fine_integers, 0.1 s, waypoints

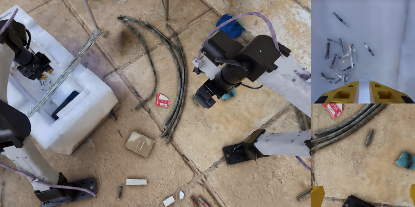R 210 -223 211, 14 9 -99, 53 -85 0, 94. L 457 365 128, 12 1 -99, 55 -83 5, 10. Camera -3 -1 796, 33 -4 -94, -21 -98 -3
21020,-22269,21099,-29660,-8539,-2393,9360,45706,36479,12775,29818,9032,1860,962

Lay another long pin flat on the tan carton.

21032,-22285,21165,-29690,-8564,-2420,9368,45876,37699,11666,29880,9476,1884,864
